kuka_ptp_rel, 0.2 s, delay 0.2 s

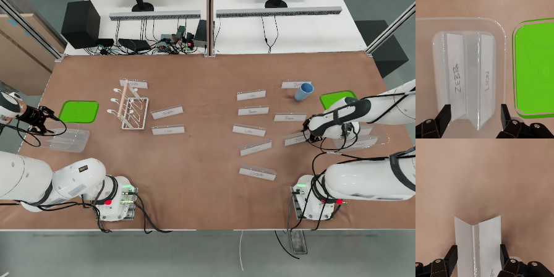R joints -9 4 0 -169 3 172 66, 308 -573 9, -2 0 -100, -98 -22 2, 61. L joints 27 1 19 -140 -4 140 -34, 327 873 137, 2 -4 -100, 99 -11 2, 70. Camera -53 22 936, 35 1 -94, -1 -100 -1

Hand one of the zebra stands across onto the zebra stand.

R: PTP_REL {A1 0.17, A2 -7.09, A3 0.30, A4 0.50, A5 0.17, A6 -7.50, A7 0.87}
R: GRIP(20.9)
L: PTP_REL {A1 -1.19, A2 -2.16, A3 -1.76, A4 0.23, A5 -0.76, A6 -2.70, A7 -3.08}
L: GRIP(69.9)
